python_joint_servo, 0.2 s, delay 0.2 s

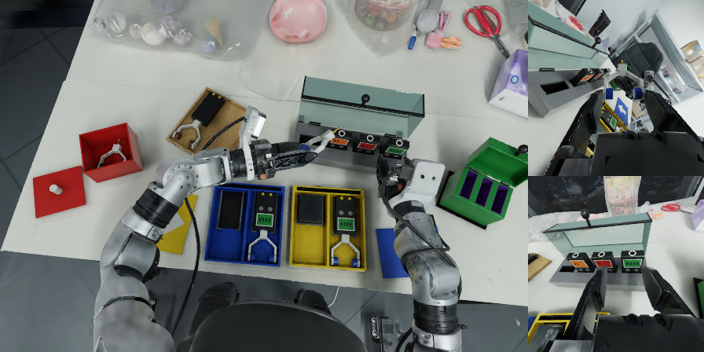R joints -19 -31 -1 -17 49 40 -15, 378 -186 94, 94 11 -34, 6 -99 -14, 45. L joints -46 36 -24 13 -88 41 -22, 348 -17 146, 36 -93 -7, -58 -29 77, 54. Camera 94 17 692, 34 5 -94, 15 -99 0
right.servo_j([-0.324, -0.536, -0.018, -0.300, 0.859, 0.698, -0.258])
right.gripper.move(0.045)
left.servo_j([-0.802, 0.628, -0.426, 0.230, -1.537, 0.707, -0.377])
left.gripper.move(0.054)

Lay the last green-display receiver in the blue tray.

right.servo_j([-0.296, -0.481, 0.087, -0.239, 0.655, 0.543, -0.332])
right.gripper.move(0.046)
left.servo_j([-0.872, 0.647, -0.394, 0.364, -1.687, 0.861, -0.356])
left.gripper.move(0.043)
